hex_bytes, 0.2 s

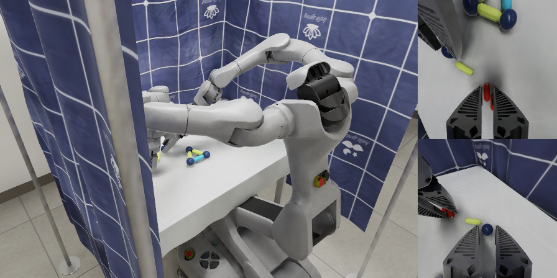R -197 856 1192, -60 80 -5, -9 0 100, 47. L -247 869 1056, -15 99 5, 48 11 -87, 31. Camera 889, 0 56 83, 100 0 0

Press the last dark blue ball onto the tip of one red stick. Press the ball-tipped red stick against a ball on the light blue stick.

8047F882281B804805CBD7BA7EC7FC7F4805801EFD
